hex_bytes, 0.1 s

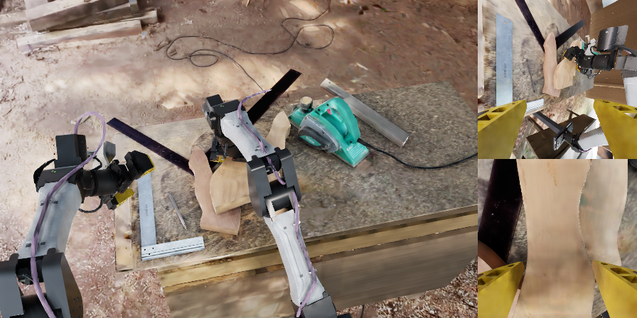R 2 937 769, 22 95 22, 96 -16 -24, 94. L -238 792 590, 59 61 52, 62 -76 19, 94. Camera 1003, 0 77 64, 100 0 0

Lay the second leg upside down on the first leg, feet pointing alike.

8067FB82280181180600C800800800800800800000
